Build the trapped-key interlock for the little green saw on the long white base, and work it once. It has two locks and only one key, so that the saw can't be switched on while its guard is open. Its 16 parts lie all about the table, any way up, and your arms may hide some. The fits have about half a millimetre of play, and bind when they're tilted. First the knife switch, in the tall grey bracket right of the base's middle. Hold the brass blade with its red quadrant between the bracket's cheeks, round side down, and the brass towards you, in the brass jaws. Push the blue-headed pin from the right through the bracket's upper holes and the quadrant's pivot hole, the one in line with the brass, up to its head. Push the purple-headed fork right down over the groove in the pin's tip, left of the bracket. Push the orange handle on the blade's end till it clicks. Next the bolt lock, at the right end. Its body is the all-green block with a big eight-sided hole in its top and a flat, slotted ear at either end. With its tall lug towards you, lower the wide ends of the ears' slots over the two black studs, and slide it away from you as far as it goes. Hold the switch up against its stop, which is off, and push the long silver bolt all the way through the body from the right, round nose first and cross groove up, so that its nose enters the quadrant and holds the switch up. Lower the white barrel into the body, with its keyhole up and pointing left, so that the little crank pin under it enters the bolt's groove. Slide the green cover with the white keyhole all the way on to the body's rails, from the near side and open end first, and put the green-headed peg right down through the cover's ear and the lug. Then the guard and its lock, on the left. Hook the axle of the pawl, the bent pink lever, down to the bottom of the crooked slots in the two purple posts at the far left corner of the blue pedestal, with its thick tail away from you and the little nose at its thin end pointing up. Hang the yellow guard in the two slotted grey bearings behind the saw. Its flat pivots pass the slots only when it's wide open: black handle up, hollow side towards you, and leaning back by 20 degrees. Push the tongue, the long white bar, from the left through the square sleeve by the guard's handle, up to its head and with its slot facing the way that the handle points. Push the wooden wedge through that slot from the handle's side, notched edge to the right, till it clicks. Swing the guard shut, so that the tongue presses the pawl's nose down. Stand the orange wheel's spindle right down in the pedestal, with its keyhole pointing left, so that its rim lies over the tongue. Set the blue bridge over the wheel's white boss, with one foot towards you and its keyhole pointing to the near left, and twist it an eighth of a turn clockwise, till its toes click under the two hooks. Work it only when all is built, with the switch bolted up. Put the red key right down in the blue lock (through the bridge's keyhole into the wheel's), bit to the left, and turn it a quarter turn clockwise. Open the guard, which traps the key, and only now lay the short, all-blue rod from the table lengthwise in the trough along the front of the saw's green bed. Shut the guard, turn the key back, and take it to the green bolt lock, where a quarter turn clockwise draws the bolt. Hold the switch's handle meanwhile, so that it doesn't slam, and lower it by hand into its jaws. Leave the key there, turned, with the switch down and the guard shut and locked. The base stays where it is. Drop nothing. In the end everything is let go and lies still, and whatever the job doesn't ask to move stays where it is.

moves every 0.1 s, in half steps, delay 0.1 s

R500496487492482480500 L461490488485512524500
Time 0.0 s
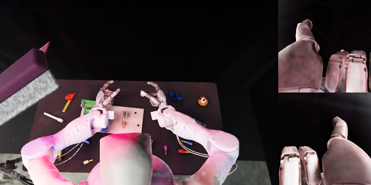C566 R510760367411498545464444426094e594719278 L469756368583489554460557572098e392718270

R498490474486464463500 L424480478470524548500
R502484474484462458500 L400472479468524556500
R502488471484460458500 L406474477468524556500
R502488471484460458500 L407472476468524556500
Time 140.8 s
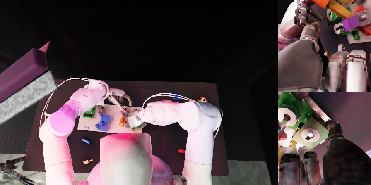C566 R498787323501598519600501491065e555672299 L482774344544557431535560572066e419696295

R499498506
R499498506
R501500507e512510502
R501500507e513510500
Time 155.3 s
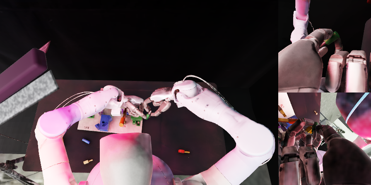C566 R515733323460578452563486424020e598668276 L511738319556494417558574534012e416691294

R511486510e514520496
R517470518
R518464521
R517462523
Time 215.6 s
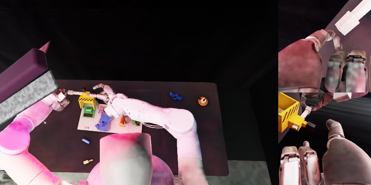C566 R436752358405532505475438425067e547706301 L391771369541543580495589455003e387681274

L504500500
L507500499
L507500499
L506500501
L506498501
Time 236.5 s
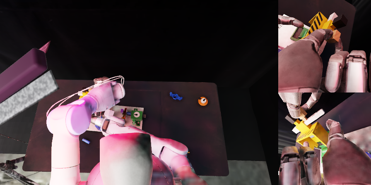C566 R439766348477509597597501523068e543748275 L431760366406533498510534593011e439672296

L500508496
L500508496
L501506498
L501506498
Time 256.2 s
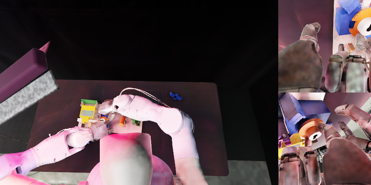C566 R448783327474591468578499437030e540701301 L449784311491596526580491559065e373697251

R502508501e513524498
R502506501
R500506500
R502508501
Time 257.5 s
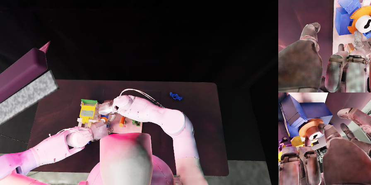C566 R448785327474591468578500437030e542706300 L449784311491596526580491559065e373697251

R500500500500494500490
R500500500500492500490
R500500500500492500490e497516496
R500500500500492500490e498518495
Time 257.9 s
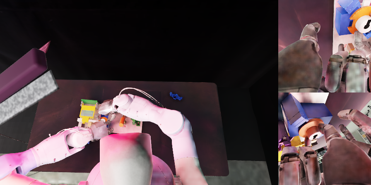C566 R448785327476591467581500441030e540707300 L449784311491596526580491559065e373697251

hold
hold
hold
hold
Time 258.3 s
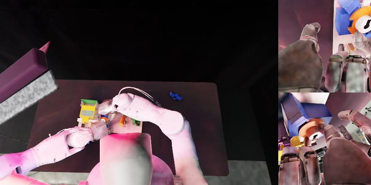C566 R448785327477591466582500443030e540709300 L449784311491596526580491559065e373697251

R500500500500500500514
R500500500500500500505
R500500500500500500505
hold
hold
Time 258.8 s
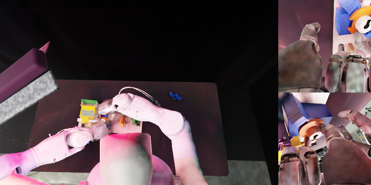C566 R448785327477591466582500443032e540709300 L449784311491596526580491559065e373697251

hold
R502500501500500500512
R502500501500500500512
R503502504500500500507
R503502504
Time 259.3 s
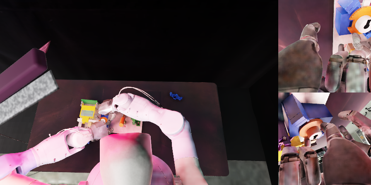C566 R449785328477591466582500443041e540709300 L449784311491596526580491559065e373697251

hold
Re505510498
Re505510498
hold
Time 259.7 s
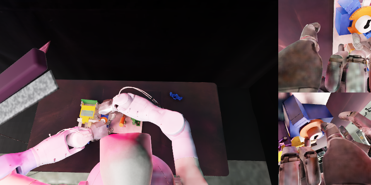C566 R449785328477591466582500443042e541710299 L449784311491596526580491559065e373697251

hold
hold
hold
hold
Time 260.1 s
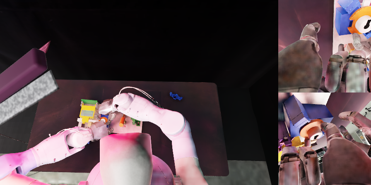C566 R449785328477591466582500443042e541710299 L449784311491596526580491559065e373697251

hold
hold
R501484503
R504466505
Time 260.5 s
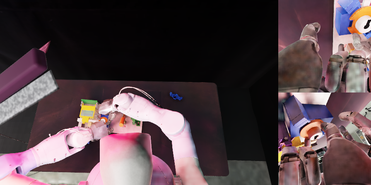C566 R449785328477591466582500443042e542709300 L449784311491596526580491559065e373697251

R524450519494512506500
R543440530491524513500
R562446549493532514500
R569452561494536515500
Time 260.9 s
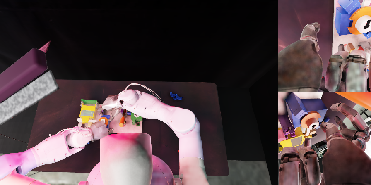C566 R455774333468588465575502434042e552705300 L449784311491596526580491559065e373697251

R575464567495534513505
R580472567497532510505
R584482564499532506500
R584488563500532504500
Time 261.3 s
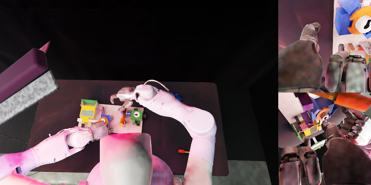C566 R472767346453584473556505417046e568704298 L449784311491596526580491559065e373697251

R589496558499532502500
R591502555497532501500
R594508549498530499500
R594512545497530496500
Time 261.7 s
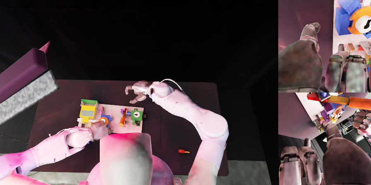C566 R491767359447583484535504406046e579703294 L449784311491596526580491559065e373697251

R595518539497530496500
R597522535498530495500
R600526530497530494505
R599526527497530494505
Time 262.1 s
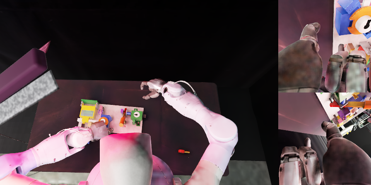C566 R511771367448585495513502401047e588703289 L449784311491596526580491559065e373697251

R600530521496530491500
R600530517497530489500
R598532511496530486500
R598534507496530486500
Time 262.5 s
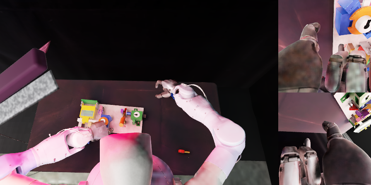C566 R533778372454589503490499400049e594703284 L449784311491596526580491559065e373697251

R598534502497532485500
R600534499497532485500
R601530492497534480500
R601528488499538477500
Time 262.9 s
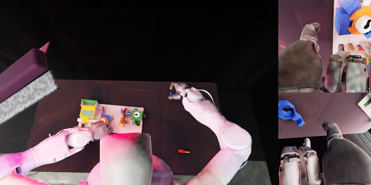C566 R554785372467594510466498406049e599703279 L449784311491596526580491559065e373697251

R556514496500522487500
R512502499
R497498501
hold
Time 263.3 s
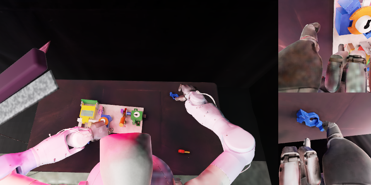C566 R564788371477596514454501411049e601703277 L449784311491596526580491559065e373697251

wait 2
R496526503
R494552503499498502500
R490558502
R492552503
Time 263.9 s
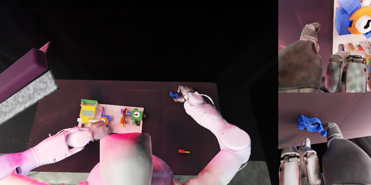C566 R564795371476596513455501411050e598706279 L449784311491596526580491559065e373697251

R492528503500500500494
R495508502500500500494
R496500503502500501491
R496500503502500501494
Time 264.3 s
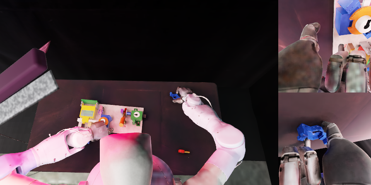C566 R563800372476596513455501411045e596709281 L449784311491596526580491559065e373697251

R496500503500500500460
R499500502500500500461
R500500500500500500467
R500500500500500500467
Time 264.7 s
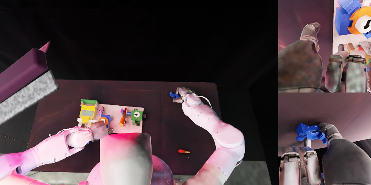C566 R562800372476596513455501411035e596709281 L449784311491596526580491559065e373696250

R500500500500500500467
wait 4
R493472496502498501490 L493454501480480491505
R486446493505496503490 L485410503458462480505
R460438477516488508490 L499402497451462472506
R435440461524480515490 L518410487449466468500
R429442455525478518490 L533424488447472463506
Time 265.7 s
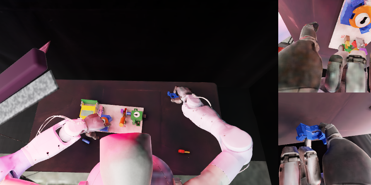C566 R555789368470593519461506408035e601705277 L449768310505600494562501578071e371693246

R428442457526478516490 L542436493447474459500
R426440456526478516490 L550448499447476459505
R426440456526478516490 L552456505448478457500
R426442456526478516490 L552466514448480457505
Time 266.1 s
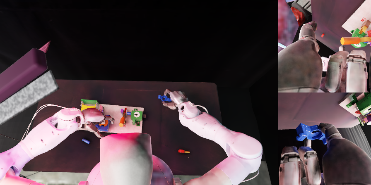C566 R539777359455584530476520405035e606703270 L459754309539583461549518586077e373693250

R426442456525476518490 L549474519447480459500
R426442456525476518490 L545480522445480458506
R423442457527478517490 L541484526446480456500
R423442457527478517490 L532484528449482455500
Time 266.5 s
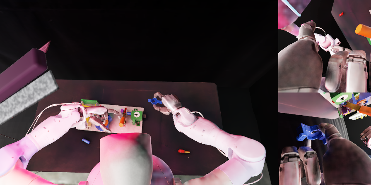C566 R523764349439571535488536408035e608703268 L469749313568545443544537582083e377697258

R424442455525478518490 L525484529447482454500
R424442455525478518490 L510478532449484451500
R422442454526476516490 L497474535455484449500
R422442454526476516490 L478466538459484445500
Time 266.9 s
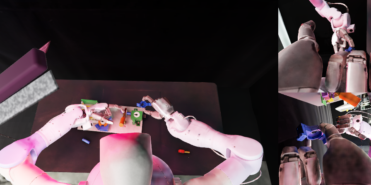C566 R506751340425555536498553415035e606704270 L473744320583494445550549571084e381705264

R421442456525478518490 L462458541463484442500
R421442456525478518490e478534516 L476476524479490466500e505536487
R422442454527476517490e476540515 L495496504495498493500e499528484
R424444455526476516490
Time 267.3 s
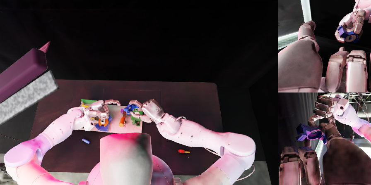C566 R490739330413538531504568427035e602708274 L468737326580459457559547566084e383711264

R424442455525478518490
R455466474515488510490
R488492493e495518497
Re502514492
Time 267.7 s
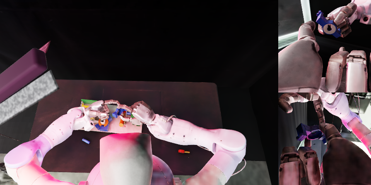C566 R478730323407526525505578438035e597712279 L468738326580459457559547566084e383712263

hold
hold
hold
hold
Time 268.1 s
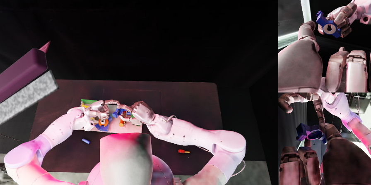C566 R478730323407526525505578438035e597714278 L468738326580459457559547566084e383712263

hold
L511490492
L524480485500502500500
L525478486
L524482488
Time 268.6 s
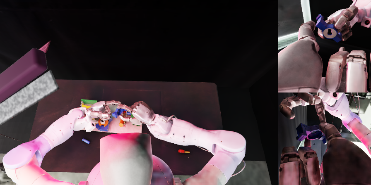C566 R478730323407526525505578438035e597714278 L471735324580459456560547565084e382712262

L524486488e498512487
L523488490e498514487
L511496497497500501494
L500496504498500499494
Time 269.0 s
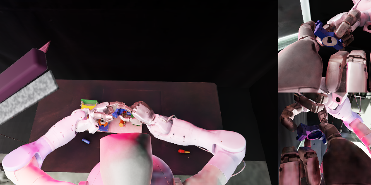C566 R478730323407526525505578438035e597714278 L476732321580459456560547565084e382713261

L497498505500500500492
L498498504500500500495
L499498502500500500460
L499500502500500500460e500508496
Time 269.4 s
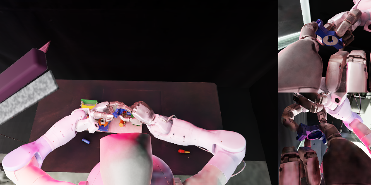C566 R478730323407526525505578438035e597714278 L476732322580459456560548564073e382713261

L501500503500500500460e500508496
L501500503500498500460
L499500502500498500460
hold
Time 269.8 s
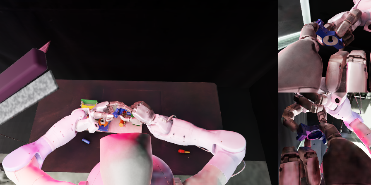C566 R478730323407526525505578438035e597714278 L476732322580459456560548564072e382714261

hold
hold
hold
R500500500500500500514
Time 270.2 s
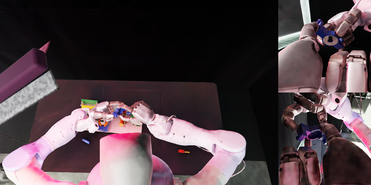C566 R478730323407526525505578438035e597714278 L476732322580459456560548565072e382714261

R500500500500500500507
R500500500500500500507
hold
hold
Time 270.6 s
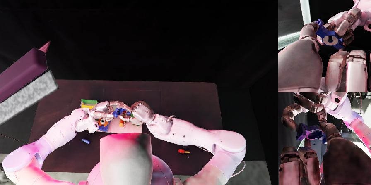C566 R478730323407526525505578438038e597714278 L476732322580459457559548565072e382714261

hold
R500500500500498500512
R500502500500498500512
R501502503500500500507
R503502504e502528483
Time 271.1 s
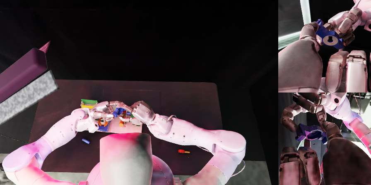C566 R478730323407526524506578438048e597714277 L475732322580459457559548565072e382714261

R520496497e518526466
R539494491
R546490490
R546488490
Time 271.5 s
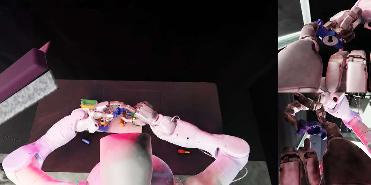C566 R483729322407526524506578438049e601716272 L475732322580459457559548565072e382714261

R525492495e518500475
R507498499e505510487
hold
hold
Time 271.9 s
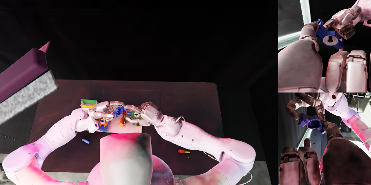C566 R488728321407526525505578438049e604716268 L475732322580459457559548565072e382714260

hold
L486522501516502525490
L470544505531504548490
L461548509536502555490
L462548507536502555490
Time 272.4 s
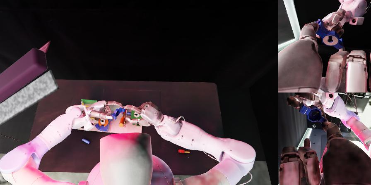C566 R488728321407526524506578438049e604716268 L472738323586486451549550571072e380710260

Re499520488 L462548507535502554490
Re499522486 L462548507535502554490
L462550507536504555490
L462548507536504555490
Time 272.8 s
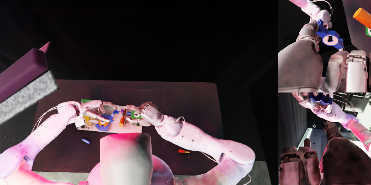C566 R488728321407526524506578438049e604718267 L463750324580535451531546583072e377704257

R480534494501486476507 L465548506537502554490
R462572487502472449507 L465548506537502554490
R455582483501468442509 L463548505535502554490
R456582481500466444507 L463548505535502554490
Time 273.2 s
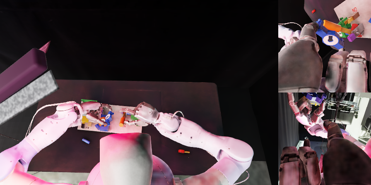C566 R482738319413549512533574441056e601716271 L455761325555576465516531594072e375701254

R454580480502466445510 L465548506535504554490
R453580482503466443507 L465548506536504555490
R453582482501466442505 L465548506537504554490
R452580479500466444500 L466550505536504553490
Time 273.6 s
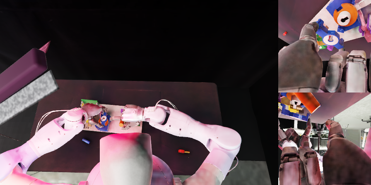C566 R473757316442581495574550456066e591714283 L447771326517598489510510599072e374700253

R469544486500480470500 L483528502518502530490
R488506493498496495500 L499506497503500506490
hold
hold
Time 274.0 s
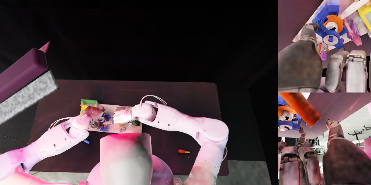C566 R469765314460591489587535465067e581712291 L444776327499600500511500599072e375701254

hold
hold
hold
hold
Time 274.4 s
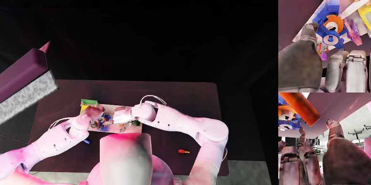C566 R469764314459591489587535465067e581713291 L444776327499600500511500599072e375701253

hold
hold
L500508500
L500516500
L500520500499500497490
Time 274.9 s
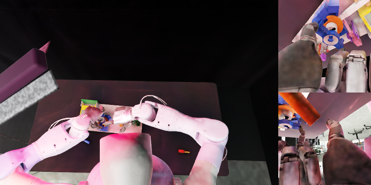C566 R469764313459591489587535465067e581713291 L444777327499600501510500599072e375701254

L500520500
L503512499
L503502499
hold
